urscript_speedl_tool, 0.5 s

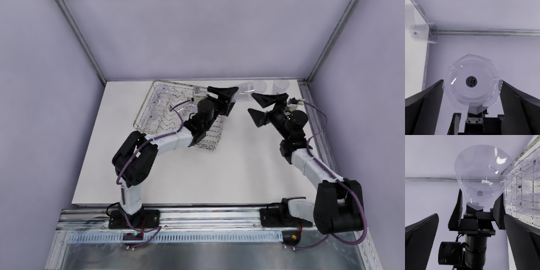R 186 674 540, -47 0 88, 0 100 0, 89. L 112 692 593, 48 4 88, 3 -100 3, 71. Camera 948, -1 86 51, 100 2 0

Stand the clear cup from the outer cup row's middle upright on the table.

speedl(in_tool([0.001, 0.002, 0.005, 0.00, 0.01, -0.01]), a=5) # right
rq_move(0) # right
speedl(in_tool([-0.002, -0.001, 0.000, 0.00, 0.00, 0.01]), a=5) # left
rq_move(106) # left
